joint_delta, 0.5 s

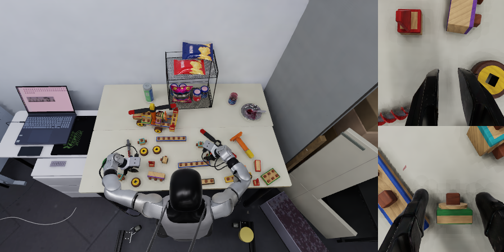R joints -58 -50 52 16 36 45 41, 349 -130 27, 26 43 -86, 85 -52 -1, 46. L joints -52 83 -71 36 -38 -29 -77, 244 279 60, 0 -50 -87, -100 -1 0, 19. Camera -157 8 1169, 53 -2 -85, -1 -100 2

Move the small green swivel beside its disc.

R505502505508494486501454 L500500500500500500500501
